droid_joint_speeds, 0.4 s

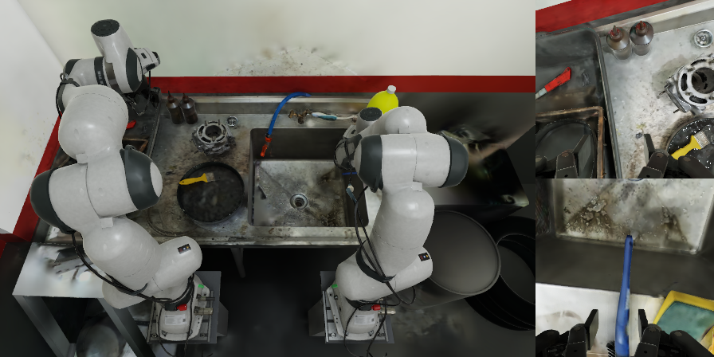R joints 15 16 -23 -139 -14 156 -91, 495 -403 368, 2 -21 -98, 99 11 0, 46. L joints 29 0 -17 -114 1 124 22, 589 431 645, 18 5 -98, -19 -98 -9, 61. Camera -185 11 1518, 47 -1 -88, 0 -100 1

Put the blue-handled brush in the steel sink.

[0.00, 0.01, 0.01, 0.00, -0.01, 0.00, 0.00, 0.49, 0.22, -0.20, 0.29, -0.33, -0.20, 0.26, -0.30, 0.32]
